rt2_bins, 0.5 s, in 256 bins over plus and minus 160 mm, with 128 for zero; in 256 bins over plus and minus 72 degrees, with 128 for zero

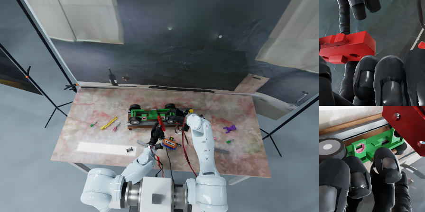R 452 -48 282, -16 92 -35, -82 7 56, 62, tips -51 -103 199, -24 -180 198, -7 -127 125, 12 -123 117, 18 -112 91. L 425 -16 244, 49 -38 78, 82 -8 -56, 45, tips -19 118 214, 2 164 205, 4 121 123, 13 120 110, 29 119 94. Camera -91 -23 1274, 54 3 -84, 5 -100 0

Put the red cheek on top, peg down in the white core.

0 125 147 121 128 128 128 84 128 128 128 128 128 128 128 128 128 128 128 128 128 128 128 128 128 128 128 128 128 255 128 128 128 128 128 128 128 128 128 128 128 128 128 128 128
